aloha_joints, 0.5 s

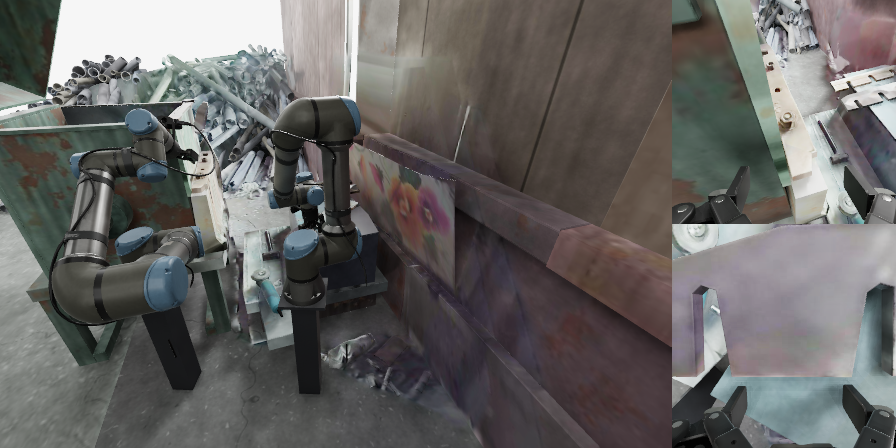R joints -65 -96 -140 -36 85 -27, 387 -275 -6, 2 -9 -100, 78 -62 7, 88. L joints -69 -18 -134 -66 83 13, 259 198 406, 80 15 -59, 11 -99 -10, 87. Camera -829 -426 742, 88 3 -48, 4 -100 0
[-1.210, -0.316, -2.331, -1.146, 1.450, 0.230, 1.00, -1.141, -1.681, -2.443, -0.634, 1.484, -0.470, 1.00]

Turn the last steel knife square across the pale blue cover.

[-1.210, -0.316, -2.331, -1.146, 1.450, 0.230, 1.00, -1.265, -1.776, -2.307, -0.664, 1.479, -0.594, 1.00]
